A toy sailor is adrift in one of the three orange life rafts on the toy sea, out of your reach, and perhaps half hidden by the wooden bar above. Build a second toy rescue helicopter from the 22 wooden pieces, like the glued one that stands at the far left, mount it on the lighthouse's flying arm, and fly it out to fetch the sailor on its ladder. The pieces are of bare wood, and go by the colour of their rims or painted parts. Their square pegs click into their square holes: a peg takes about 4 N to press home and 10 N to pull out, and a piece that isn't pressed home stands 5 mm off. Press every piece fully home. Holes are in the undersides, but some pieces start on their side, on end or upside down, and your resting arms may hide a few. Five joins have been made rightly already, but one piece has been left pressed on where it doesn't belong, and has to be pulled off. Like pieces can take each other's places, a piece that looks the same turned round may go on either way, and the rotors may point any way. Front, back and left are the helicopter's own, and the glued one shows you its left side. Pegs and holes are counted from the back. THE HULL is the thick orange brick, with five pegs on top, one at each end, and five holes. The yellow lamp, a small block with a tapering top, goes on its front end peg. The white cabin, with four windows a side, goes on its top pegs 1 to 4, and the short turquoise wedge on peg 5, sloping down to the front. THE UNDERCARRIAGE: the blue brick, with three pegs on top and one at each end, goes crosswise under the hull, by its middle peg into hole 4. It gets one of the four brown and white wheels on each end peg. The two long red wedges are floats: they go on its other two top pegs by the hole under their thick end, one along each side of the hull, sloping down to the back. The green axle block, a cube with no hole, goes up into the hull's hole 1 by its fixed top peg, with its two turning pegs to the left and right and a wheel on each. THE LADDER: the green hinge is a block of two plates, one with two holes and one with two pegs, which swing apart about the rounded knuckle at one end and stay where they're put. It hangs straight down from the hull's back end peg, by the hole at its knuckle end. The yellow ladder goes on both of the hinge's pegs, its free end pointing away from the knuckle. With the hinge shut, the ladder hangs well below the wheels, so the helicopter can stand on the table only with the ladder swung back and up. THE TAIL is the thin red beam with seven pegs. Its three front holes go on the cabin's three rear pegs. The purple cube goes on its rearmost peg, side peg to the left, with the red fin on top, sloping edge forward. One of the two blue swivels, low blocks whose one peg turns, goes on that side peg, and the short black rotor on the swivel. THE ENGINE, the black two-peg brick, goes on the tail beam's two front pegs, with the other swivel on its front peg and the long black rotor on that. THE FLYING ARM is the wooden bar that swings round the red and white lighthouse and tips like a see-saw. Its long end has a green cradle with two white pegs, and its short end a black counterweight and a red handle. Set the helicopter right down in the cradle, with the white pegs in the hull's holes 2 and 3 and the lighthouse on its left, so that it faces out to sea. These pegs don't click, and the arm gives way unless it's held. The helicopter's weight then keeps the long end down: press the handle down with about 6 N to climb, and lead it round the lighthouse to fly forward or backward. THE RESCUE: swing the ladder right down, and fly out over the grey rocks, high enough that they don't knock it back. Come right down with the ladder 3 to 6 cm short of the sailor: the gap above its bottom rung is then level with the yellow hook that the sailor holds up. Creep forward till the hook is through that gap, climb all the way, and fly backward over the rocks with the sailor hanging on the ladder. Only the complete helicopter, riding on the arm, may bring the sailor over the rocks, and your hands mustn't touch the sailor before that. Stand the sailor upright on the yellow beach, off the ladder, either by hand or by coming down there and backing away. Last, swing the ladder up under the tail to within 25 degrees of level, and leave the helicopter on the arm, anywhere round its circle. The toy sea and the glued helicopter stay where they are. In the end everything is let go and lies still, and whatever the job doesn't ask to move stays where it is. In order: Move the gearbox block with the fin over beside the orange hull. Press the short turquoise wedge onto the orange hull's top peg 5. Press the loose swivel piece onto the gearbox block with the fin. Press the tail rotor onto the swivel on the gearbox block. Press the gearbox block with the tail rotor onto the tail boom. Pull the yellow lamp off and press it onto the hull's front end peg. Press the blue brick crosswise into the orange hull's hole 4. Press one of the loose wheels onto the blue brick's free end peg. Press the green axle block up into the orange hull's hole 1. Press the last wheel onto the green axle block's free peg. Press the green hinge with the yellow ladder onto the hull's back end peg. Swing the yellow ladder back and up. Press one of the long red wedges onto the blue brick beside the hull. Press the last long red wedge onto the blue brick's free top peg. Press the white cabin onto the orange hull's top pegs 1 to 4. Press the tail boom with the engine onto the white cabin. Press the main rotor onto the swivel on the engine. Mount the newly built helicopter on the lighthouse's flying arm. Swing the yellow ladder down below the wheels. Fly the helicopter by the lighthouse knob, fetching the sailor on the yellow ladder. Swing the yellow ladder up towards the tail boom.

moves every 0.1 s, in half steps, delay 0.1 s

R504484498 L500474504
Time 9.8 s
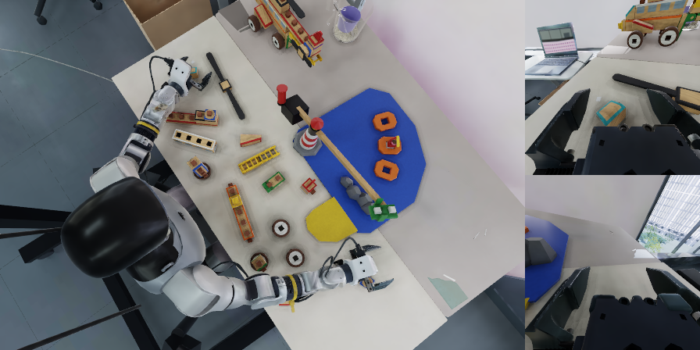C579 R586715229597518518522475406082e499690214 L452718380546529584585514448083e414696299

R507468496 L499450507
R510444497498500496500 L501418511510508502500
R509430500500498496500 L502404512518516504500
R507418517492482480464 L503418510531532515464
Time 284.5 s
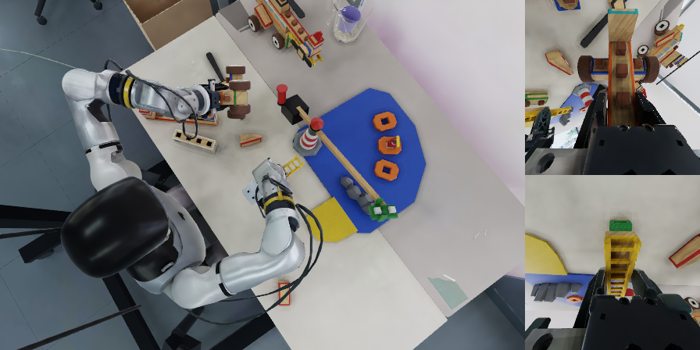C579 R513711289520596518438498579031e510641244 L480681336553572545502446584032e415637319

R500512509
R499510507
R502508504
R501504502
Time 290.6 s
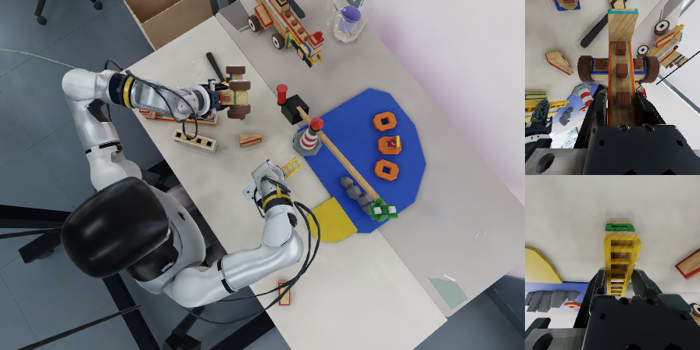C579 R513718289520596517438499579031e510645246 L480681336553572545502446584032e415637319

R492526484504502507490
R489526483502502504490
R488526486495500496490
R491526487493500499490
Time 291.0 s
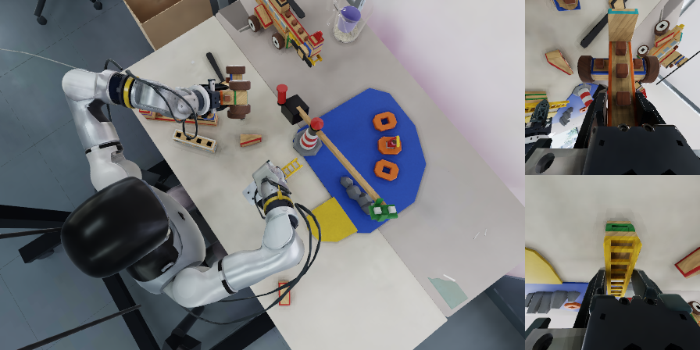C579 R513718289522596519439498579031e510645246 L480681336553572545502446584032e415637319

R493524486492500506490
R495514491497500508490
R499504498501502506490
R496498502502502504490
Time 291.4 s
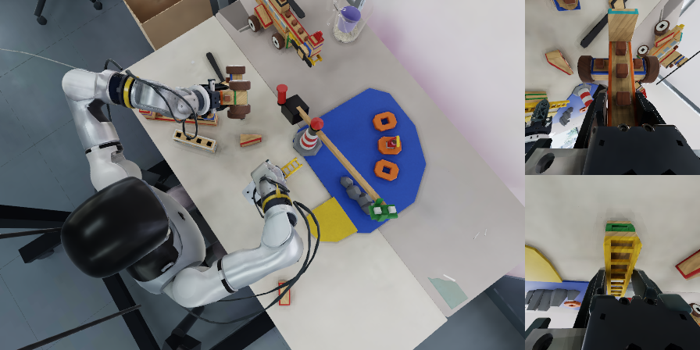C579 R513718289521596519438498579031e510645246 L480681336553572545502446584032e415637319

R499492503503502501490
R499494503
R499494503
R499494503
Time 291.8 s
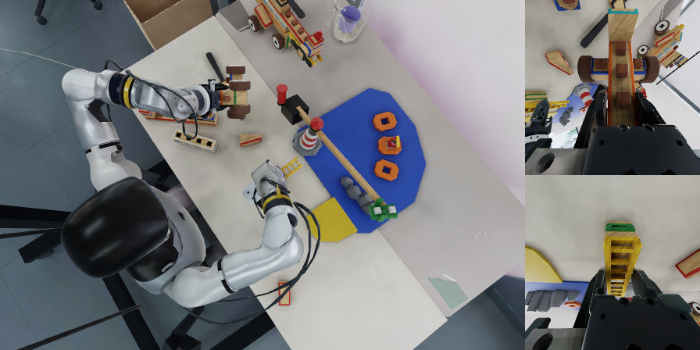C579 R513718289521596519439498579031e510645246 L480681336553572545502446584032e415637319

R501494502
R501494502
R499494503
R498496501
hold
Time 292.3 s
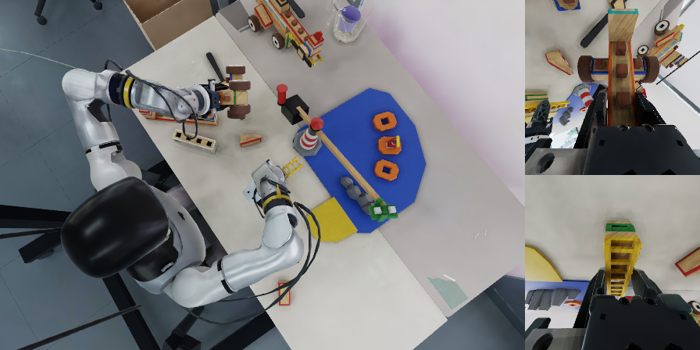C579 R513717289522596520439498579031e510644246 L480681336553572545502446584032e415637319

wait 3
R498502501
R500504500
hold
hold
R502476499501502502490
R501448497
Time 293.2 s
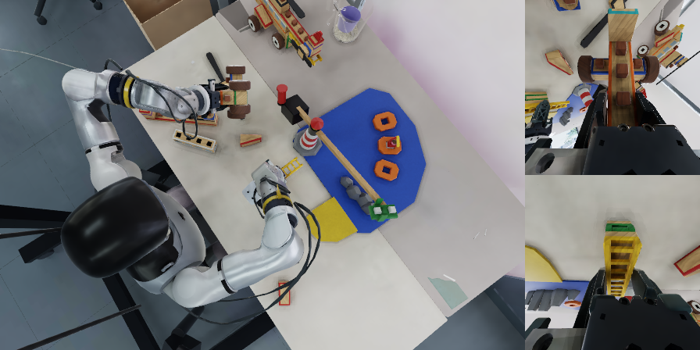C579 R513716289521596520439497579031e510642244 L480681336553572545502446584032e415637319

R498416496507510505490
R497406495512518510490
R495392491522532516490
R494382492529542521490
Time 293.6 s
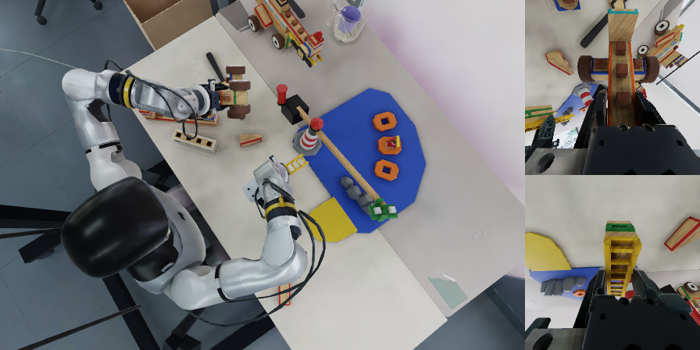C579 R515699289520594526449488585031e510635237 L480681336553572545502446584032e415637319

R491376491535546524490
R493376490536544526490
R489386492533536528490 L513504482496504497490
R490394494530530527490 L526506464495508494490
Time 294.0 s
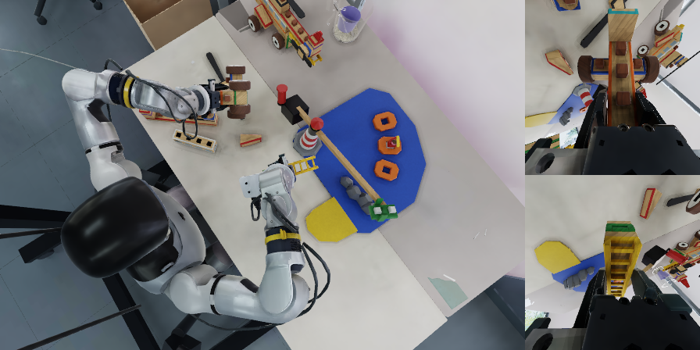C579 R515676287517590541477463590031e509628224 L480681336553572545502446584032e416637320

R491408496526524524490 L539510441492512493490
R495416496526522523490 L547512426489512492490
R496430497522516520490 L548514420491508496490
R498440496518512518490 L551516417491504496490
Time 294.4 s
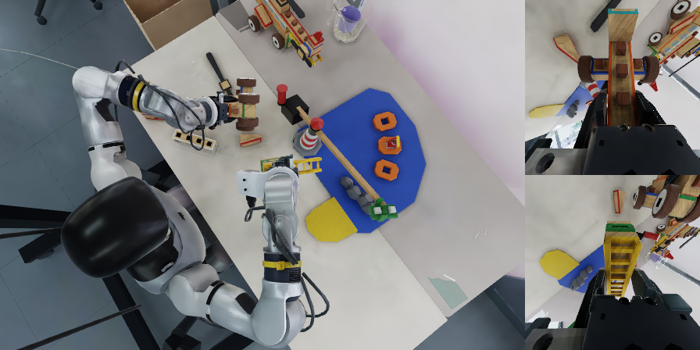C579 R514661286512584552495448585031e507626217 L488683325559571538506449586032e424637320

R496480509511508512490 L545518422494498501490
R492516523505504506490 L538518435497492504490
R491536530 L529518448499488507490
R492542527 L523516458501488506490e569510486
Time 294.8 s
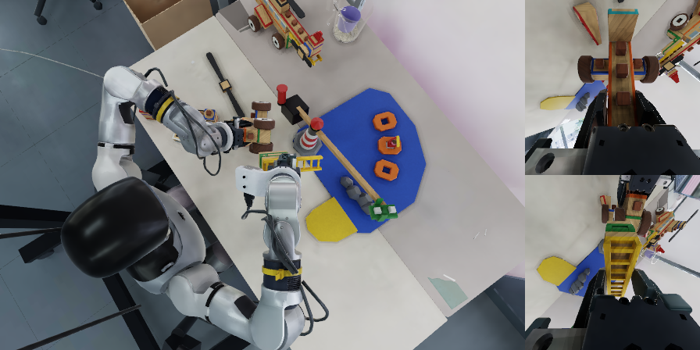C579 R512660288510582557499443582031e506625216 L496686311558573536508450587032e437637320

R499526516 L516512471505486504490e555512485
R503514505e497494506 L514510475505488504490
R505504502 L512504480505490504490
R504506500 L509506486505490504490
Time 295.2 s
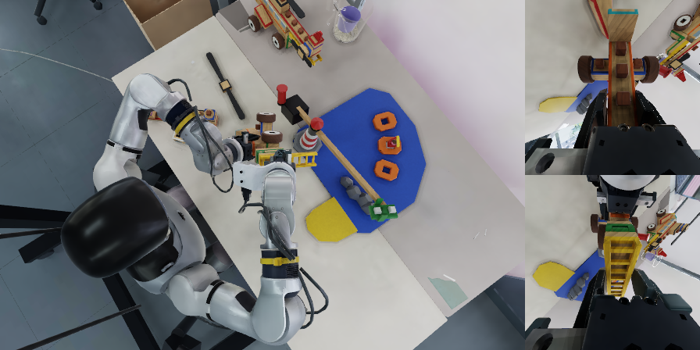C579 R512663290511582557500443582031e507625219 L500688305554573541505448585032e447639317

R501506502 L503504494504492503490
hold
L497498504
hold
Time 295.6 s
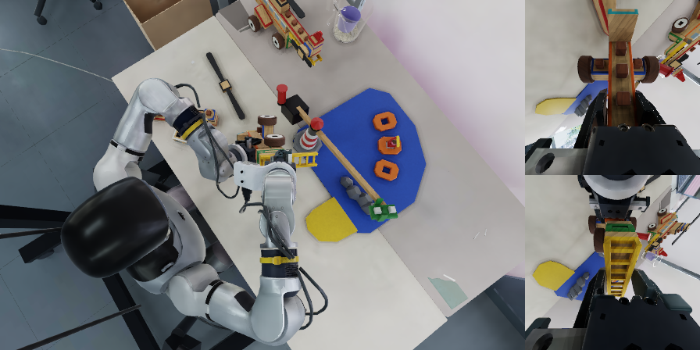C579 R512663290510582556500443582031e506625219 L500688304553573544503447585032e450639315

hold
hold
hold
hold
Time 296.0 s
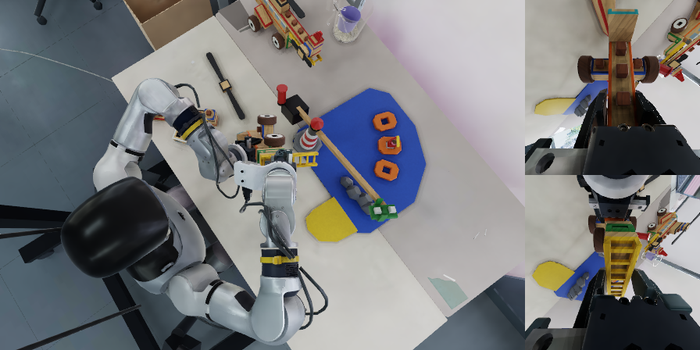C579 R512663290510582556500443582031e506625219 L500688305552573544502447584032e450639315

hold
R501506497498502496490
R500512496495506494490
R499514498495506496490
R499508503
R500504504
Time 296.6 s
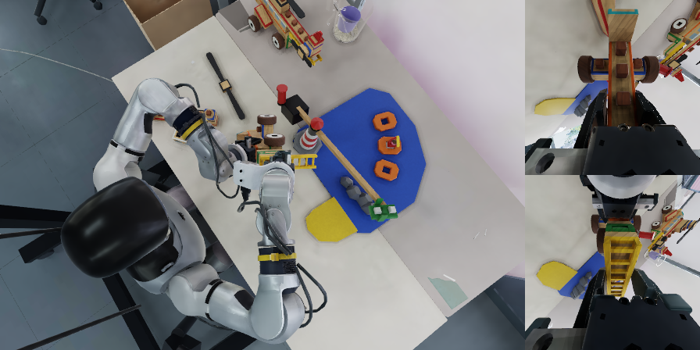C579 R512665290513583554502445584031e506624220 L500688305552573545502447584032e450639315

R501504502
R501504502 Le500486496
Le501484493
R501504502 L499504498
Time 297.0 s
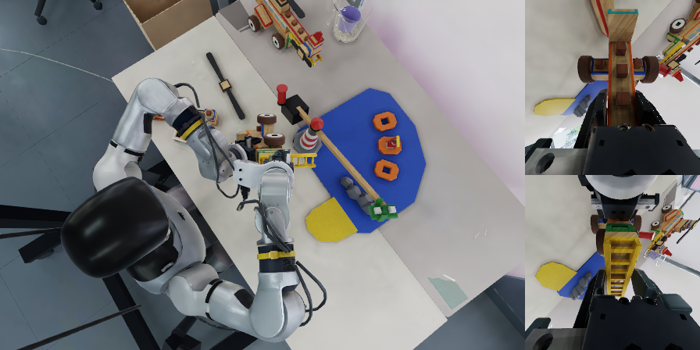C579 R512666291513583554502445584031e506624220 L500687305552572545502446584032e450638315

L496508497
L499504498
R501502502
R498506501
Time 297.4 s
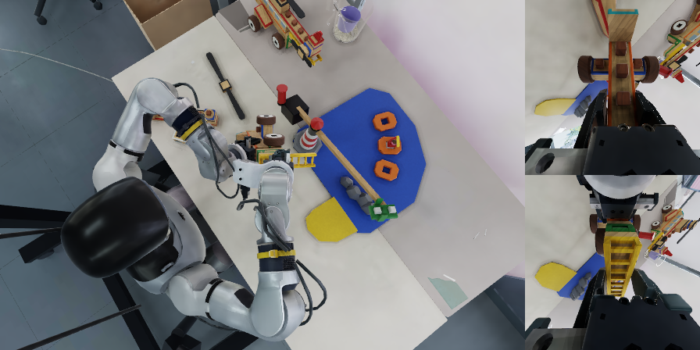C579 R512666291513583554502445584031e506624221 L500689305551573544502447585032e450637314

R496510500
R492508497
R487504498 L502496499
R495508494 L504494498
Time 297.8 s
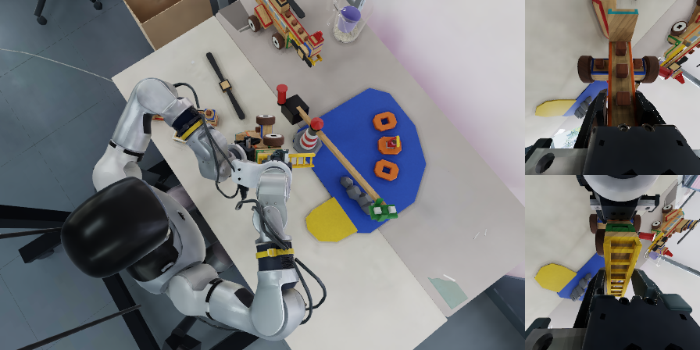C579 R511667291514583555502445583031e506624221 L499689305551574544503447585032e450637314

R503510492 L504494498
R506506495 L504496498
R511504499 L502496499
R509498504 L502496499e500488496
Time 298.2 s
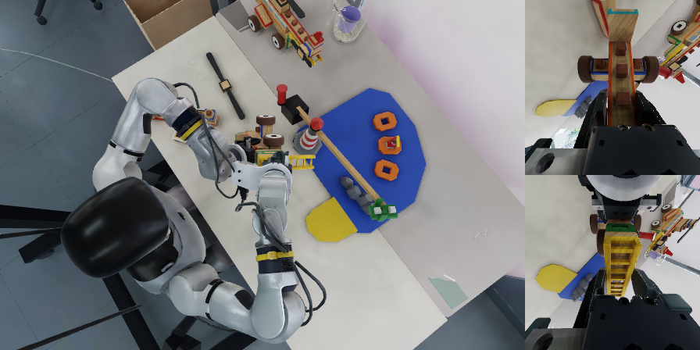C579 R511668290513582555503444583031e507625220 L500689305551573544503447585032e450636314

R509494509 Le500488496
R503496510
R497496508 L500502496
R494498505 L500502496
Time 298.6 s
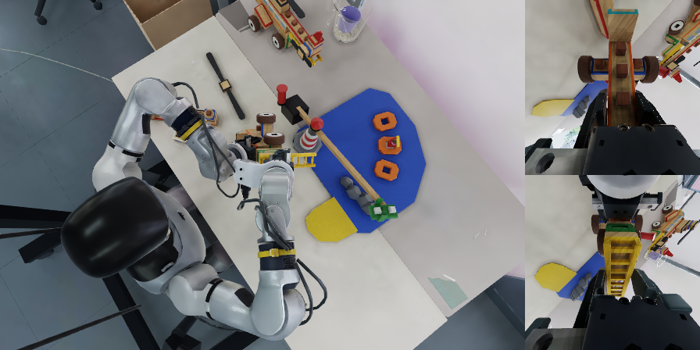C579 R512667291513583554502446584031e507625221 L500688305551573546501446584032e450635314

R490502503 L500502496
R490506498 L500502496
R490508494
R494508492
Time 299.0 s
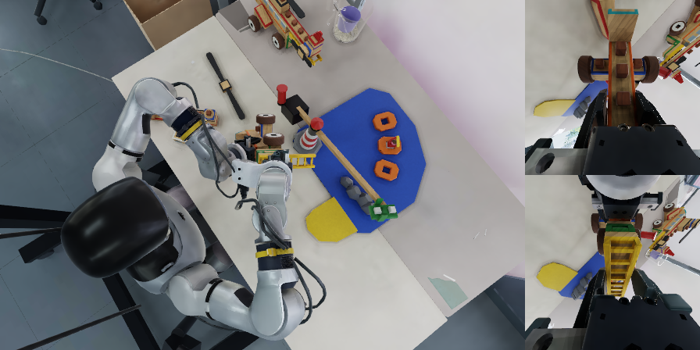C579 R511667290514583554503445583031e506624220 L500689305551573545502447585032e450635314

R496508493
R504502503
R508494511 L502498504
R503504514 L504494503
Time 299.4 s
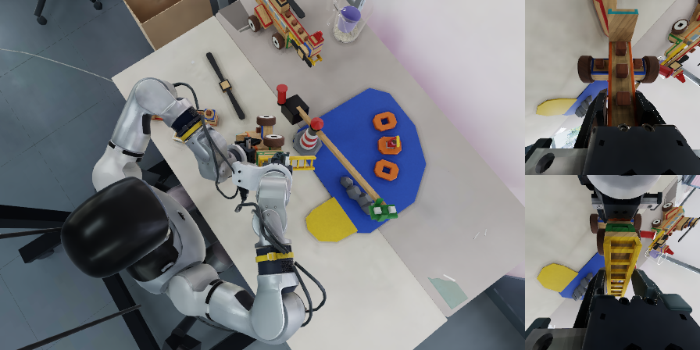C579 R512667290513583554503445584031e506625220 L500689304552573544503447585032e450635314

R496516514497496499490 L506488499501502497490
R492522511 L510484493502504495490
R491528509496496500490 L516478487500504491490
R492524506493496499490 L518478486500504491490
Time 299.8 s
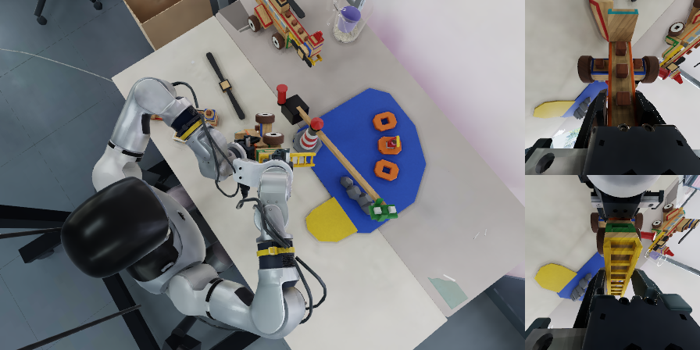C579 R512668292514583554503445583031e507625222 L499689306550574545502446584032e450635314

R489518506490496498490 L516480487500504491490
R488518502493492504490 L517480489500504491490
R488516502498490510490 L513484495500502491490
R487516500504494507490 L513484495500502491490
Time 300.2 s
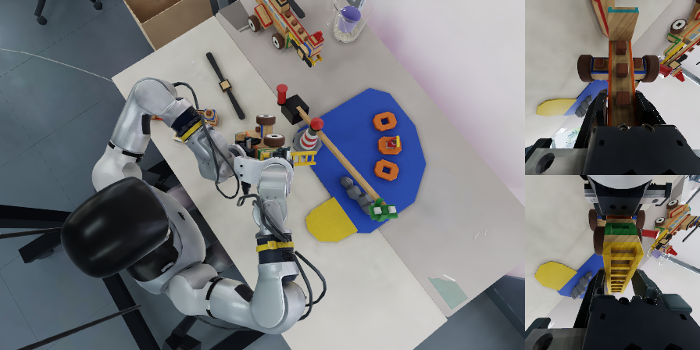C579 R513669292515584553503446584031e507625223 L500688304551574544504447584032e450635313

R485512497504498500490 L513484495500502491490
R486510499499498498490 L513484495502502490490
R485510501494494501490 L513484495502502490490
R488504502494492501490 L509492500502500495490
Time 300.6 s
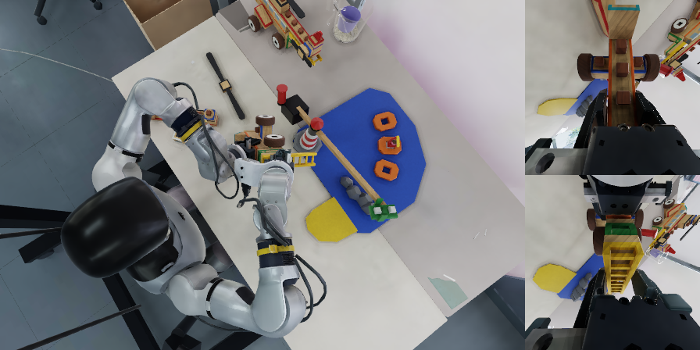C579 R513669292516582554504445583031e507625222 L500688304551573544504446584032e450635313

R492498502498494501490 L504500503499498498490
R493492499 L500504504
R495484496 L499506507
R494486497 L499504507
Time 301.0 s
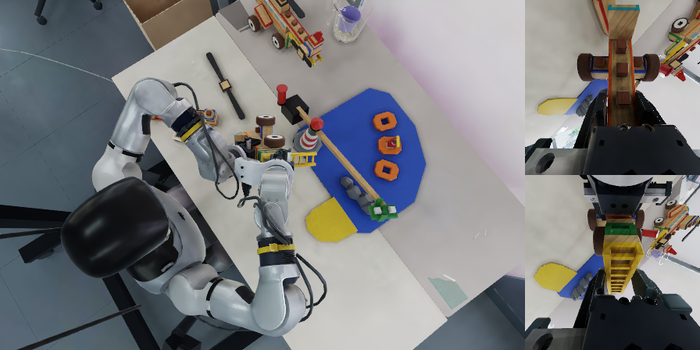C579 R513669292515583553503446584031e507625222 L500688304552573543504447585032e450635313

R493490499 L497506508
R492492502 L494508510
R492492502 L494508510
R492492502 L495508512
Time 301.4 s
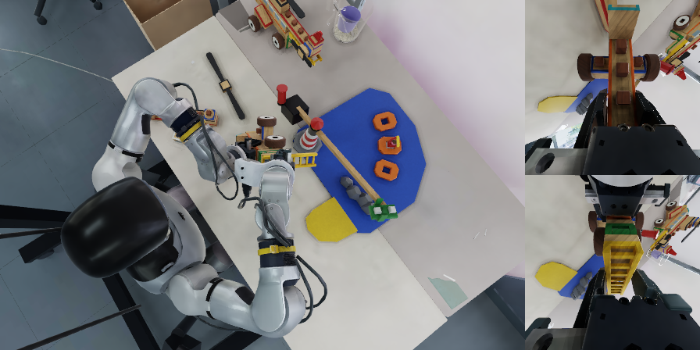C579 R513669291515584553502446584031e507625222 L500688303553573543503447585032e450635313

R492494502 L495508512
R492494502 L494506510
R494494501 L496506509500496504490
R494498501 L497504504
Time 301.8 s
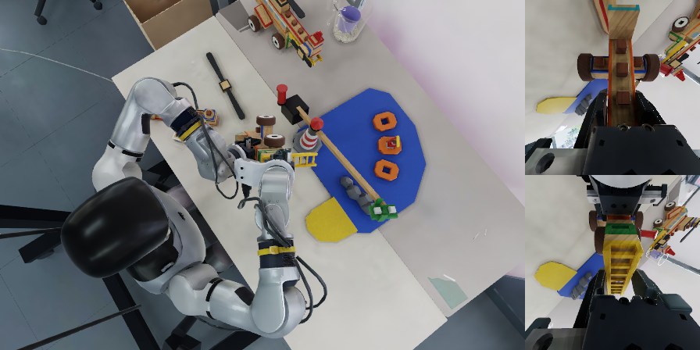C579 R512668292513583554501446584031e507625222 L500688305553573544502447585032e450635314

hold
R504504500 L498502496
R504502500
R504502500
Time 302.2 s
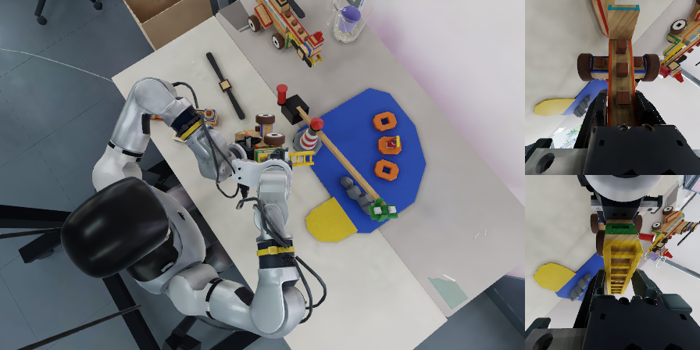C579 R511667292513583554500446584031e507624221 L500688305552573544502447585032e450635314

R504502500
R504502498
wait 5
R503494496
R503488492
R502484490
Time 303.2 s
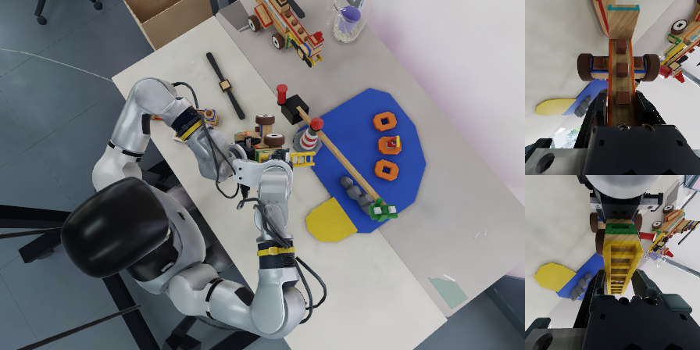C579 R512667291513583553502446584031e507625221 L500688305552573544503447585032e450635314

R501482493
R501486497
R500490500
R498492501
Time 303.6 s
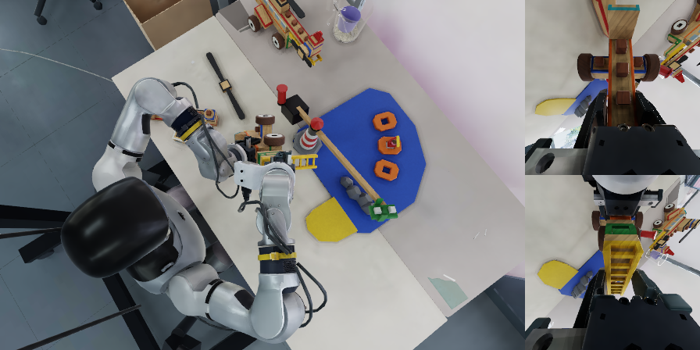C579 R513666290513584553502446584031e506624220 L500688305552573544503447585032e450635314

R496492502
R496492502
R496494502
R498496501
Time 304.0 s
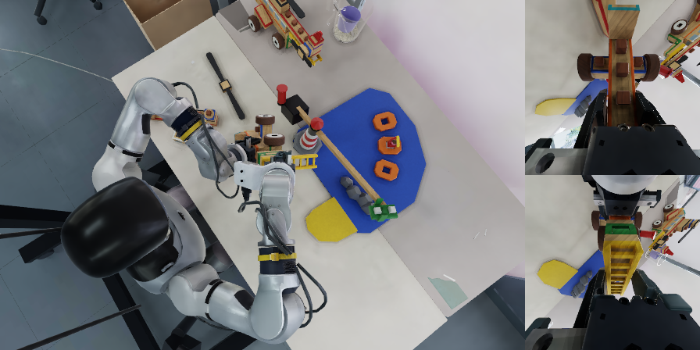C579 R513665290513583554501446584031e506624220 L500688305552573544503447585032e450635314

hold
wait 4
R502500504502508490490
R505500504502514483490
R505506504501512486490
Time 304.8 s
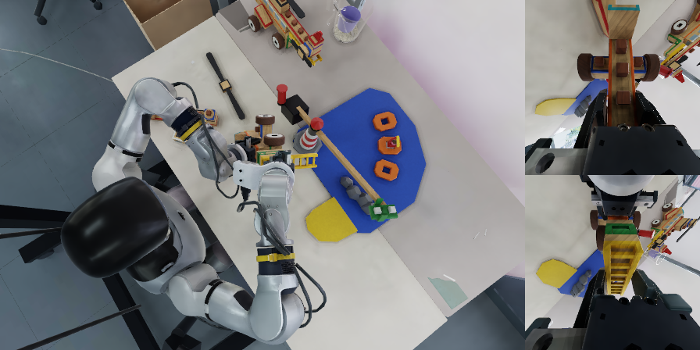C579 R512664290518582555501444583031e506624220 L500688305552573544503447585032e450635314

R504514503499506494490
R505510502
R504508500
R506508499
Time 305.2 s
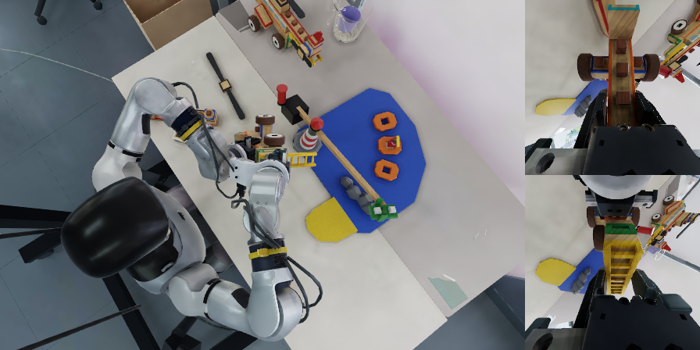C579 R512665291521581554502444583031e505623221 L500688305552573544503447585032e450635314

R504508500
R504508500
R504504500
R504502498
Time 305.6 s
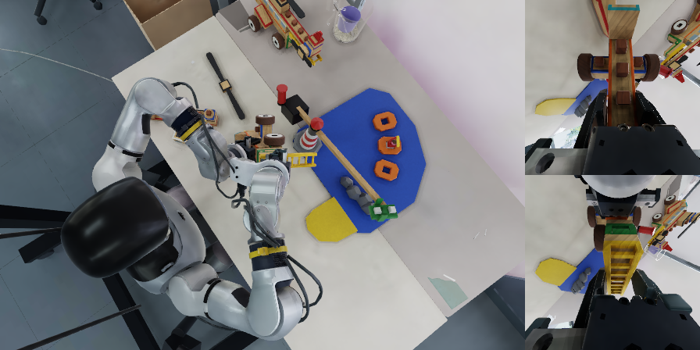C579 R512666291522582554502445583031e505623221 L500688305552573544503447585032e450635314

hold
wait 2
R502504499
R503506501497500499490
R501506502
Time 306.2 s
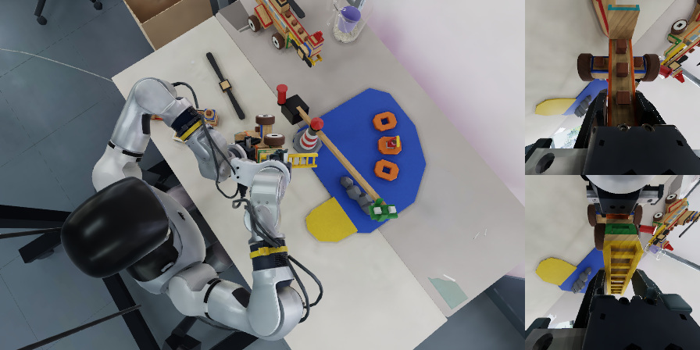C579 R513666291522582553502445584031e505623221 L500688305552573544503447585032e450635314

hold
R501502502
hold
R499502503
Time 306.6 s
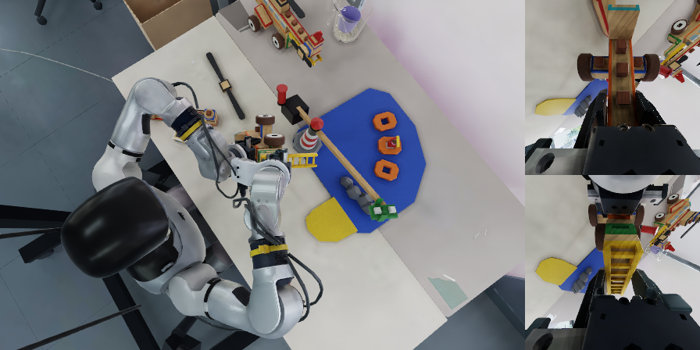C579 R513667291522582552501446584031e505623222 L500688305552573544503447585032e450635314

hold
R496506502
R494510501
R498504505
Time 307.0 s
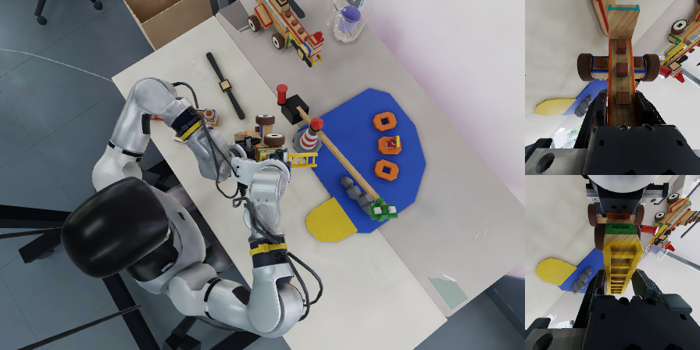C579 R512668291523582553501445584031e505623223 L500688305552573544503447585032e450635314

R502496508
R503502501
R503510492
R499510489
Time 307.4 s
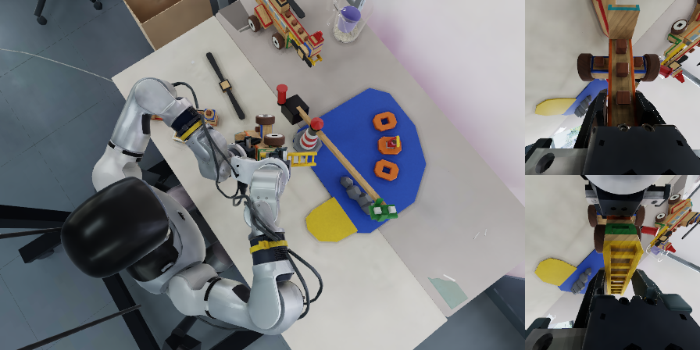C579 R512668292522582553501445584031e506623223 L500688305552573544503447585032e450635314

R495512487
R493508490
R491502496
R491498500
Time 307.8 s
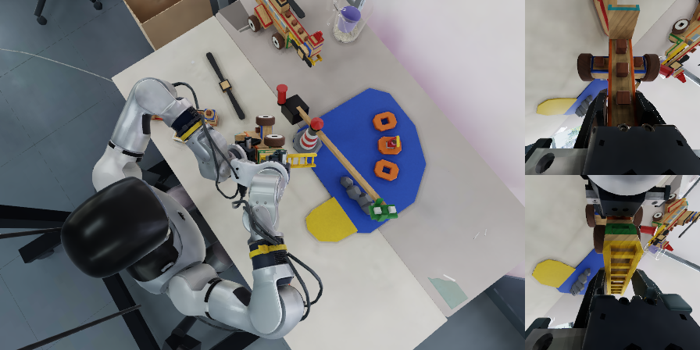C579 R512668291523580555501443582031e506623222 L500689304552574543503448585032e450635314

R491494505
R495492507
R499490507
R503494505
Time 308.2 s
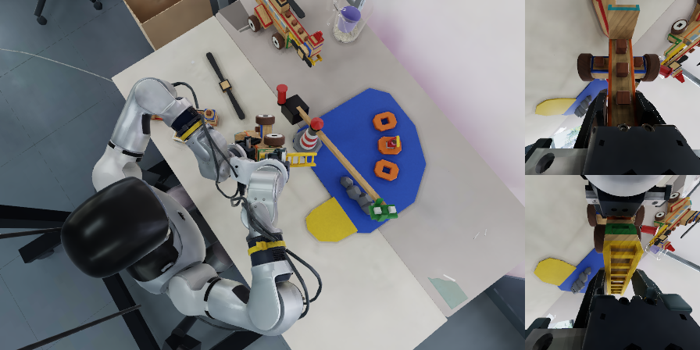C579 R512668292524582553501446584031e505623223 L500688305552573544502447585032e450635314

R505496502
R505504497
R504508491
R497508490
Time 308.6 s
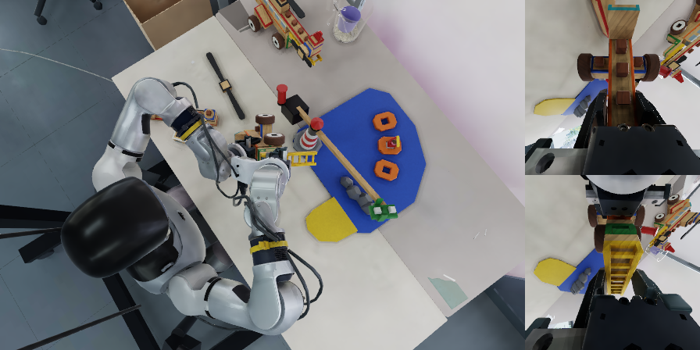C579 R513668292522582553501445584031e506623223 L500688305552573544502447585032e450635314

R489508492
R490508494
R492506493
R493504495
